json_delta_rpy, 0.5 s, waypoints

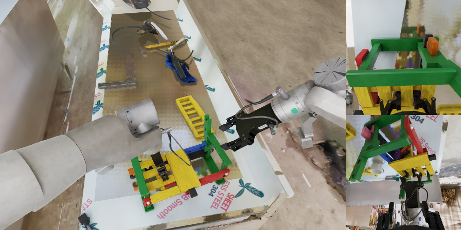R 436 -115 253, 18 65 -74, -97 23 -3, 51. L 458 55 93, 3 -16 -99, 98 22 -1, 21. Camera 121 71 694, 68 -10 -73, -15 -99 0

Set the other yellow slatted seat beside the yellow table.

{"right": {"position": {"x": -0.1, "y": 0.0, "z": 0.0}, "grip": 0.74}, "left": {"position": {"x": -0.7, "y": 0.7, "z": 4.2}, "grip": 0.52}}
